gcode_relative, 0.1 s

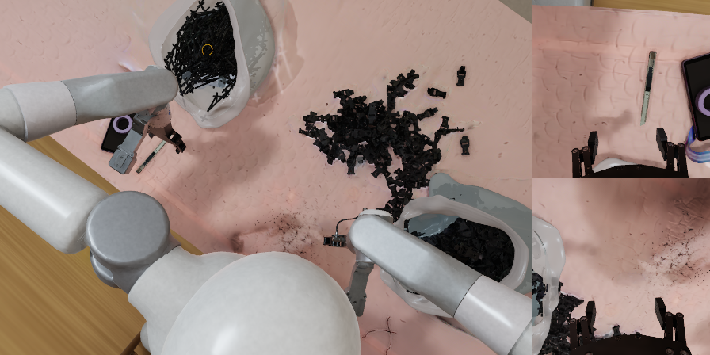R 262 -54 160, 0 0 -100, -58 81 0, 70. L 168 433 115, -15 -2 -99, -19 98 1, 70. Camera 110 56 1194, 14 12 -98, 66 -75 0

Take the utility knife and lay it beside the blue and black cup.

M2
